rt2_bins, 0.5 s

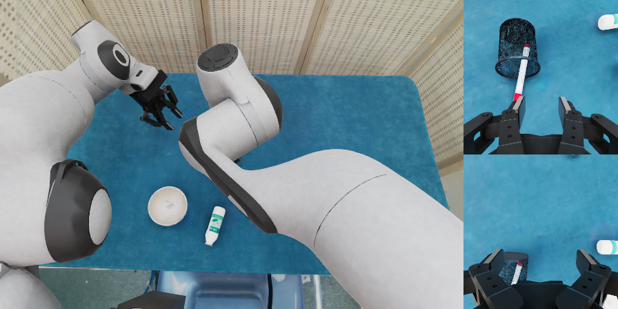R 533 25 203, -2 -15 -99, -99 14 0, 85. L 615 251 128, -21 -53 -82, -95 32 3, 40. Camera 244 6 876, 35 6 -93, 14 -99 -1

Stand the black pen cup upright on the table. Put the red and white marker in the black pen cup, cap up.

0 155 163 109 122 128 124 0 152 128 94 106 132 116 134
